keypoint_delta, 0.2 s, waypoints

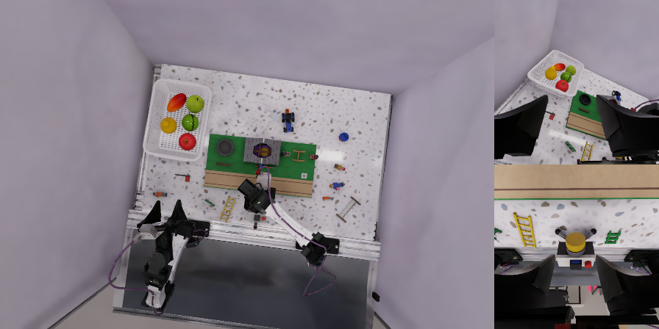R 41 1316 -128, 0 100 -2, 99 0 -11, 71. L -295 1093 -100, -9 2 100, 92 -38 9, 87. Camera 1429, -1 100 4, 100 1 0

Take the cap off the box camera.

R499507498504499501495500502 L500500500
